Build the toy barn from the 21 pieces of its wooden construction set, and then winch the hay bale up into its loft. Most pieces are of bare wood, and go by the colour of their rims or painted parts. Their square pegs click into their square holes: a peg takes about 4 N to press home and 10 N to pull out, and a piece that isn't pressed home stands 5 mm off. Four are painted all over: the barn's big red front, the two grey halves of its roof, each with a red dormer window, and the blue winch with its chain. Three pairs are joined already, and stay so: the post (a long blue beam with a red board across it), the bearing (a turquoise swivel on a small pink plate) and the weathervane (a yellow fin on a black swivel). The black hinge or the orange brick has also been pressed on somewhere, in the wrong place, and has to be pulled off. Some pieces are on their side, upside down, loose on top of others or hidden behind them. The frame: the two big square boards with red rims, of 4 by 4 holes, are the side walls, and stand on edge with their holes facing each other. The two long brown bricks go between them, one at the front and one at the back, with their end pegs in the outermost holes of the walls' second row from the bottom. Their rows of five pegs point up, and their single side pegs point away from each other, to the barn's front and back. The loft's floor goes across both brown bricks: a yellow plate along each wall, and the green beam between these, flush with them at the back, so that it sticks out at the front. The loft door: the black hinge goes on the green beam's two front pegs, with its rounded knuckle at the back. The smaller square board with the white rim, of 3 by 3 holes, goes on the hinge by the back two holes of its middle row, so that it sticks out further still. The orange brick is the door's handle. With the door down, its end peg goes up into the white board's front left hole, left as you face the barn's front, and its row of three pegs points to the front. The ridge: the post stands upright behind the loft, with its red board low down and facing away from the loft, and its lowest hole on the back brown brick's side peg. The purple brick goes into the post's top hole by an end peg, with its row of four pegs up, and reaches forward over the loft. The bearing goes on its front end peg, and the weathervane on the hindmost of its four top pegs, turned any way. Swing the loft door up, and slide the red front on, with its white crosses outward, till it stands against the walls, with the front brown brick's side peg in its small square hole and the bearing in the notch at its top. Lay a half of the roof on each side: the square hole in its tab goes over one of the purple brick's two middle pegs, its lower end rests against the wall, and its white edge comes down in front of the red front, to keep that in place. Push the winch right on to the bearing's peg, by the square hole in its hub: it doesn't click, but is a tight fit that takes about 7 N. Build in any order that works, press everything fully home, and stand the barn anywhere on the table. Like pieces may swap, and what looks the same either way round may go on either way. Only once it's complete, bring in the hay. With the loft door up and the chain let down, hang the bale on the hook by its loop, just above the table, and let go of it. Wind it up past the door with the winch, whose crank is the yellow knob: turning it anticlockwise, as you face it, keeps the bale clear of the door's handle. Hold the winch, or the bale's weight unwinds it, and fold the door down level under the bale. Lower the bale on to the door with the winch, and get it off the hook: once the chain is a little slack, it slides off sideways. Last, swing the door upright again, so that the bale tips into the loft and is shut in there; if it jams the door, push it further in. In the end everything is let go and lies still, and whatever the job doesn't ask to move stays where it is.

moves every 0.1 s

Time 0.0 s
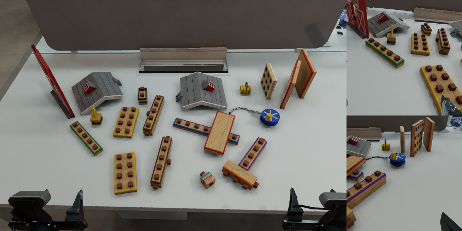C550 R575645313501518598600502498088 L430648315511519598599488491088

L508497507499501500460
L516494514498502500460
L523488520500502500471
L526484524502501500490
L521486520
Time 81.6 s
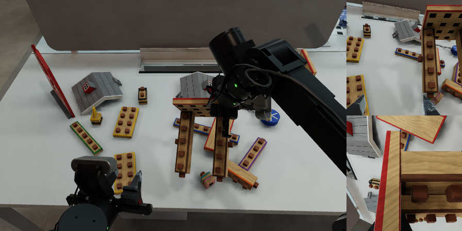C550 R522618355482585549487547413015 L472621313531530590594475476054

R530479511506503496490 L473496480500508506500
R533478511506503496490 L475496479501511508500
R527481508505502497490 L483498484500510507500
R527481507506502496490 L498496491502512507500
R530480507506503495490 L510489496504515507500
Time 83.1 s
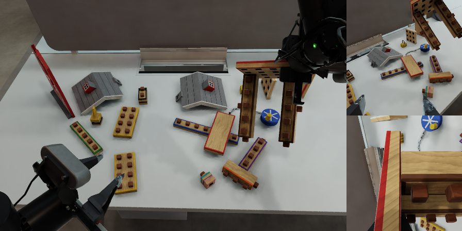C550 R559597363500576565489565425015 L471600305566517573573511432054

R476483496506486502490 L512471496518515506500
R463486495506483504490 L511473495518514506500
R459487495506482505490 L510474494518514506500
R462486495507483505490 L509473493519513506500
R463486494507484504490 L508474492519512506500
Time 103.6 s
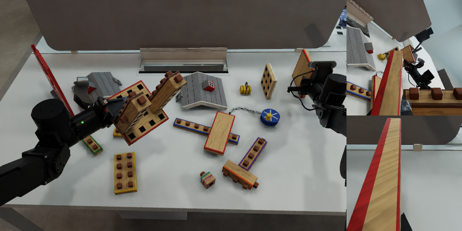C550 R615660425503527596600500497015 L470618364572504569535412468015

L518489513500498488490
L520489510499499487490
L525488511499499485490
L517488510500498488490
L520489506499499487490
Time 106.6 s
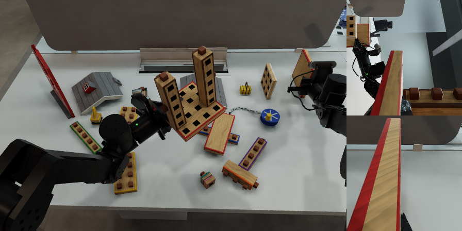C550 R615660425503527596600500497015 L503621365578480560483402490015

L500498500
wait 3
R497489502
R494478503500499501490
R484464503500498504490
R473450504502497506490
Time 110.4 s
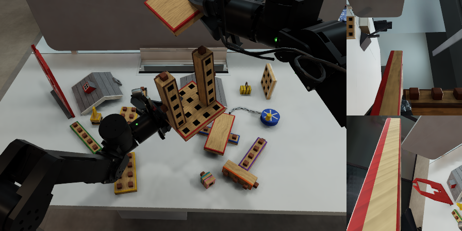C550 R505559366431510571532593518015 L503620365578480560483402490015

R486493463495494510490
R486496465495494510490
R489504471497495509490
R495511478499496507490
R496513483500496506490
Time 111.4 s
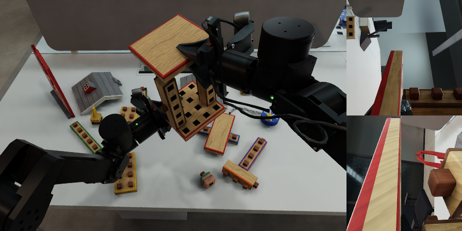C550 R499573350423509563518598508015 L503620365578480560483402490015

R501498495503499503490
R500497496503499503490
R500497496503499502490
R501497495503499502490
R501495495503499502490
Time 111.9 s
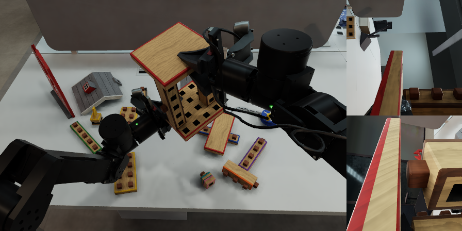C550 R499577349423508563517598508015 L503620365578480560483402490015

R500492497503499502490
R500491497503499502490
R500491497503499502490
R500491498503499502490
R500492498503499502490
R500494498
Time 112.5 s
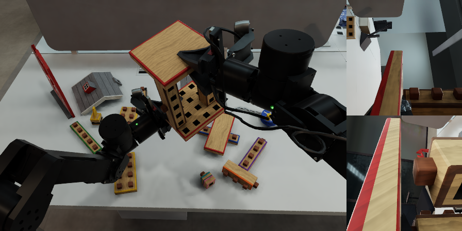C550 R499575348422506563516598510015 L503620365578480560483402490015

R500496499
hold
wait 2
R502501501500499501490
R504503502501499502490
R505505503501498502490
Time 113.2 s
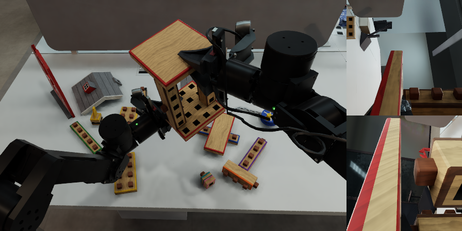C550 R500576348421504561514598511015 L503620365578480560483402490015

R504504502
R501501500
hold
hold
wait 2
R500502500
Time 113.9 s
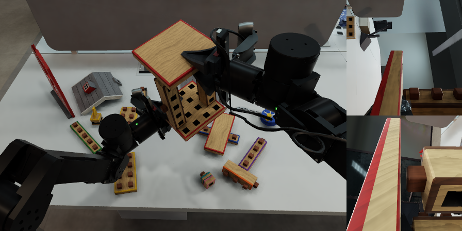C550 R501576349421503561513598512015 L503620365578480560483402490015

R501504500
R501505500
R501505501
R501506501 L500499500
R501508501 L500498500
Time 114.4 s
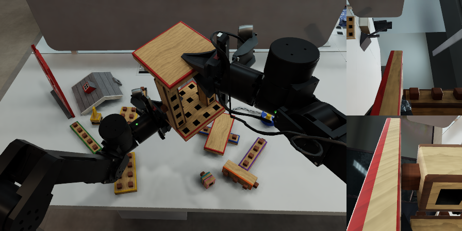C550 R501577349421501561512598514015 L503620365578480560483402490015

R500508501
R499507501
R500507501497500499490
R500507501497500499490
R500507501497500498490
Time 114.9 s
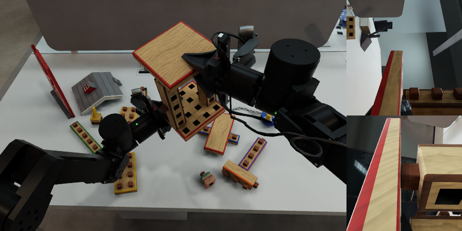C550 R501577349421501561511598513015 L503620365578480560483402490015

R500507501498500498490
R500507501
R500507501
R499506501
R499506501
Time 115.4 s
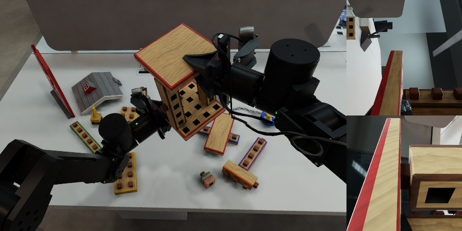C550 R502578349421502561512598512015 L502620365578480560483402490015

R499502500
R499502500
R499502500
R499502500
R499502500
hold
R500517502494501497490 L498488498503501495490
R501529503489502495490 L497478496505501492490
R502538504486502493490 L497471495506501491490
R503537504487502493490 L496472496506500491490
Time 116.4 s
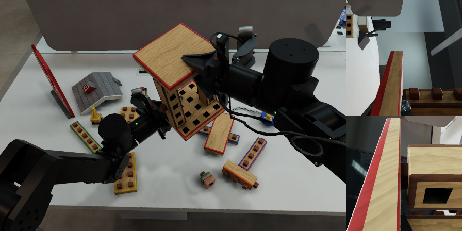C550 R501578349421503561513598512015 L503620364578479559481402491015

R504544504485503492490 L495468496507500490490
R504550504482503491490 L494463495509500489490
R505555504481503490490 L494459494510500488490
R504558504480503490490 L494458493511500488490
R505559504480503490490 L493457493511500488490
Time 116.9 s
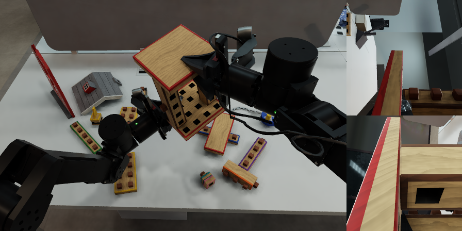C550 R501578348421504561514598511015 L503619364578478559479403492016

R505559503479503490490 L493455493512500488490
R505562503478503490490 L493453492512500488490
R505565503477503489490 L493451491513500487490
R506567503477503489490 L492449491513500486490
R506566503477503489490 L491449492514500486490
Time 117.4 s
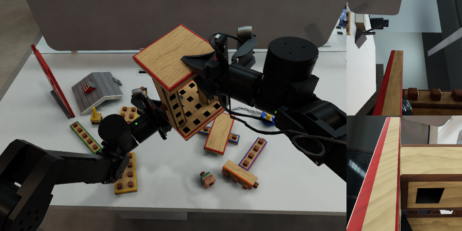C550 R501578348421505561515598511015 L503619364578478559478403493016

R506566503477503489490 L492449492514500487490
R506566503477503489490 L492449491514500487490
R506566503477503489490 L492449491514500488490
R506566503477503489490 L493449491514499488490
R506566503477504489490 L493449491514500488490
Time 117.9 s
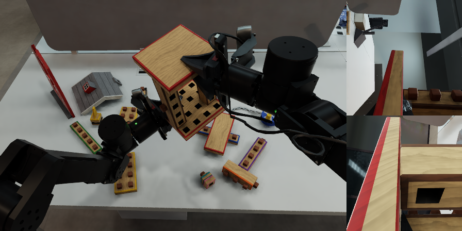C550 R501578348420505560515598512015 L502618364577477559476403494016

R507566503477504489490 L492451492514499488490
R507567504477504489490 L493454492515499490490
R507570505476504489490 L493458492514498491490
R508574506474505489490 L494464492513499493490
R509576508473506488490 L496468491511499494490
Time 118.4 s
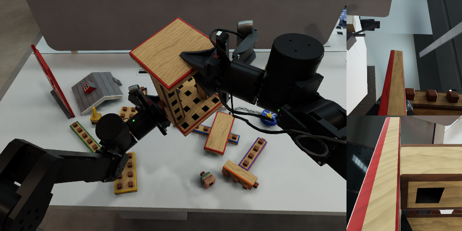C550 R500574346419501558514597518015 L501614365575471559471405490018

R509578509472507488490 L497472490511500495490
R509581510471508488490 L498475490510501496490
R510581510470508488490 L498476490509501497490
R510581511470508488490 L498477490509501497490
R510582511470508488490 L498477490509501497490
R510582511470508488490 L498477490509501497490
R510582511470508488490 L498477490509501497490
R510582511470508488490 L498477490509501497490
R510582511470508488490 L498477490509501497490
R510582511470508488490 L498477491509501497490
R510582511470508488490 L498477491509501497490
R510582511470508488490 L498478491509501497490
R510583511470508488490 L498478491508501497490
R510583511470508488490 L498478491508501497490
R510583511470508488490 L498478491508501497490
R510583511470508488490 L498478491508501497490
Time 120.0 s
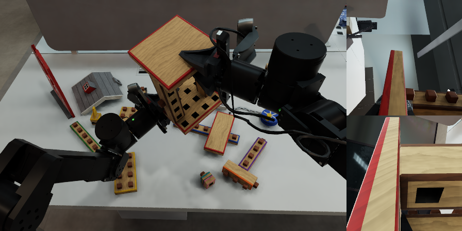C550 R500573346418500558514597519015 L501612365574469559470405488018

R510583512470508488490 L497479491508501497490
R510583512469508488490 L497479491508501497490
R500500500500500500490 L500500500500500500490
hold
R500514504495501498490 L500504499
R504529512488505496490 L504525503494501502490
R507544522483508494490 L511551510489503505490
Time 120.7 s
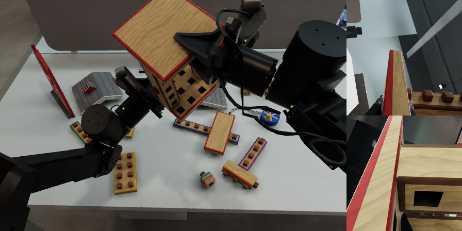C550 R497558337413485547505592538016 L496594362570457558466410475019

R509557530479512492490 L516569516486505506490
R510558531478512492490 L517572518485505506490
R510557531478512492490 L518572518485505506490
R510556530478512492490 L518572518485505506490
R510556530478512492490 L517573519485505506490
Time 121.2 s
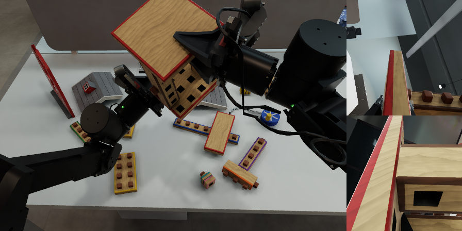C550 R497558337413484547504592539016 L496593362569457558466410474019

R510556530477512492490 L517574519485505506490
R510556530477512492490 L517575518485505506490
R509556529477512492490 L517576519485505506490
R509555529477512493490 L517576519485505506490
R509556529477512493490 L517576519485505506490
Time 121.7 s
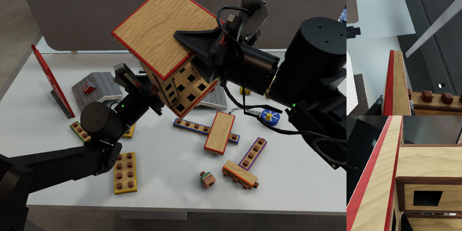C550 R497557337413485547505592539016 L496592362570457557466410474019

R509556529477512493490 L517576519484505506490
R509556530477512493490 L517577519484505506490
R509556530477512493490 L516577519484505506490
R509556530477512493490 L516577519484505506490
R509556530477512493490 L516577519484505506490
R509556530477512493490 L517577519484505506490
R509556530477512493490 L517577519484505506490
R509556530477512493490 L516577519484505506490
R509556530477512493490 L516577519484505506490
R509556530477512493490 L517577519484505506490
R509556530477512493490 L517577519484505506490
R509557530477512493490 L517578519484505506490
R509557530477512493490 L517578519484505506490
R509556530477512493490 L517578519484505506490
R509557530477512493490 L517577519484505506490
R509556530477512493490 L516577519484504506490
R509557530477512493490 L516578519484504506490
R500500500500500500490 L500500500500500500490
hold
R500512507495501498490 L501507502
R505527521487507497490 L508533512492503502490
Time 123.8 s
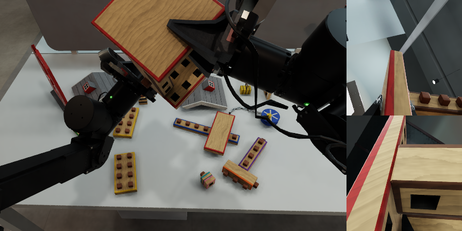C550 R495546325409474532495583555018 L492575357565447554464416460021

R508540538481514496490 L518561524486505504480
R508546545478516495490 L521571529484506505479
R508545544478516495490 L521571530484506505479
R508545544478516495490 L521571530484506505490
R508545544477516494490 L522572531483506505490
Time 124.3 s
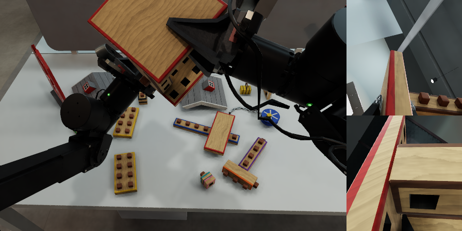C550 R495544324409473530494582556018 L492573356565445553463417459022

R507545543477516494490 L522573532483505505490
R507545543477516495490 L522574533483505505490
R507546543477516495490 L522576534482505505490
R507545542477516495490 L522576535482505505490
R507544542477515494490 L521576535482505505490
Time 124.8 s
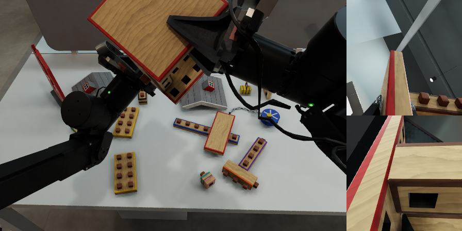C550 R495544324409473532495583556018 L492572356565444552463417458022

R506545542477515494490 L521577535482505505490
R506546541478514495490 L521578534482505506490
R506546541478514495490 L520579534481505506490
R506546541478514495490 L520579534481504506490
R506546541478514494490 L521579534481504506490
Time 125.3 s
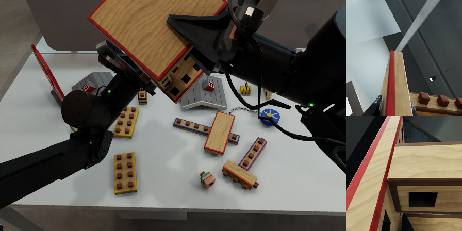C550 R495544324409473532495583556018 L492572357565444551463417458022

R506545541478514495490 L521579534481504506490
R496532531483518490490 L521579534481504506490
R485519520488522486490 L521579534481504506490
R478513512493524483490 L522581535482504507490
R477507509497524483490 L523588539479503509490
R489516516495519487490 L525596544476502511481
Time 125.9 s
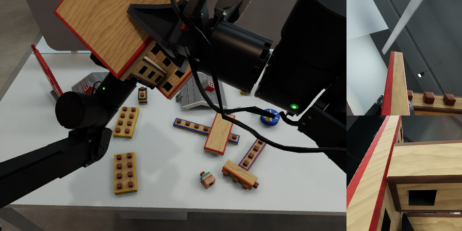C550 R485537319413483546515581557018 L490565352563436544455424453018

R501525524493515491490 L527603549474500513482
R506526527492512493490 L528606552473500514483
R506526527492512494490 L527606552473500514490
R506527527491512495490 L527606552473500514490
R506527527491512495490 L527606552473500514490
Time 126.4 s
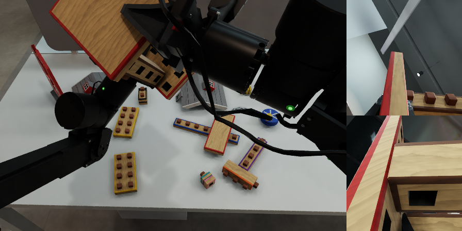C550 R484537318413484547517580558017 L490564352563435543455424453018

R506527527491512494490 L527606552473500514490
R506527527492512494490 L527606552473500514490
R506526527492512495490 L527606552473500514490
R506526527491512495490 L527606552473500514490
R506526527491512495490 L527606552473500514490
R506527527491512494490 L527606552473500514490
R506527527492512494490 L527606552473500514490
R506526527492512495490 L527606552473500514490
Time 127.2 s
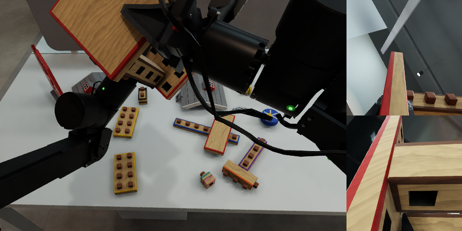C550 R484537318413485547517580558017 L490564352563435543455424453018

R506526527491512495490 L527606552473500514490
R505527527491512495490 L527606552472500514490
R506527527491512494490 L527606552472500514490
R506526527491512494490 L527606553472500514490
R506526527492512495490 L527606552473500514490
R506526527492512495490 L527606552473500514490
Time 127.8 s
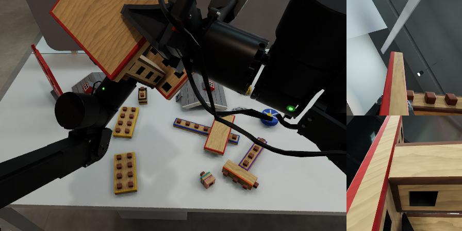C550 R484537318413485547517580558017 L490564352563435543455424453018

R506526527492512495490 L526606552472500514490
R505526528491512495490 L500500500500500500490
R505526528491512495490
R508530532490514494490 L505514509497501501490
R510541547485520492490 L515536523492503503490
